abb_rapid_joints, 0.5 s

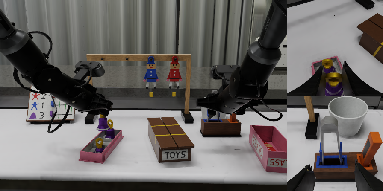R joints 7 106 -47 6 -23 -2, 462 -250 96, 85 5 -52, 6 -100 0, 50. L joints -25 105 -49 20 -16 -18, 407 74 105, 70 -42 -58, -51 -86 1, 19. Camera -271 -71 323, 97 5 -25, 5 -100 0
T_ROB_R: MoveAbsJ [6.8,105.7,-46.6,5.7,-23.5,-2.4], vmax, fine, tool0;
T_ROB_R: g_MoveTo 49.6;
T_ROB_L: MoveAbsJ [-25.3,104.6,-49.1,19.7,-16.0,-17.7], vmax, fine, tool0;
T_ROB_L: g_MoveTo 19.0;

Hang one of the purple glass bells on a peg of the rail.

T_ROB_R: g_MoveTo 50.4;
T_ROB_L: MoveAbsJ [-31.6,102.4,-71.1,44.5,12.5,-51.9], vmax, fine, tool0;
T_ROB_L: g_MoveTo 13.5;
